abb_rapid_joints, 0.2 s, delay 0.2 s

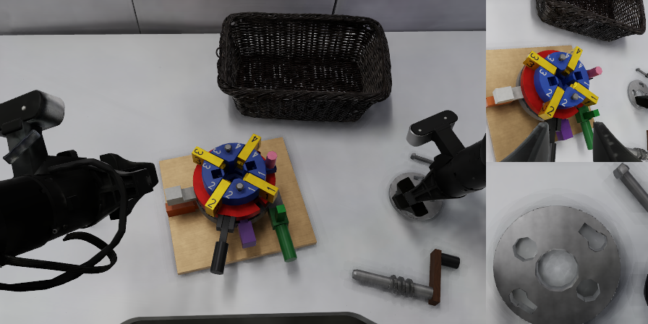R joints 0 97 -46 12 29 -36, 318 -293 36, 24 11 -96, 44 -90 0, 99. L joints -49 54 -50 14 44 -56, 213 115 279, 59 -46 -66, -10 -85 51, 24. Camera -9 9 698, 50 -1 -87, -1 -100 1
T_ROB_R: MoveAbsJ [-0.5,97.3,-46.0,11.8,29.2,-35.7], vmax, fine, tool0;
T_ROB_R: g_MoveTo 98.5;
T_ROB_L: MoveAbsJ [-49.4,53.6,-50.1,13.5,43.7,-55.9], vmax, fine, tool0;
T_ROB_L: g_MoveTo 24.2;

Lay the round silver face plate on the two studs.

T_ROB_R: MoveAbsJ [0.3,99.9,-45.0,12.9,25.4,-36.7], vmax, fine, tool0;
T_ROB_R: g_MoveTo 99.8;
T_ROB_L: g_MoveTo 24.7;
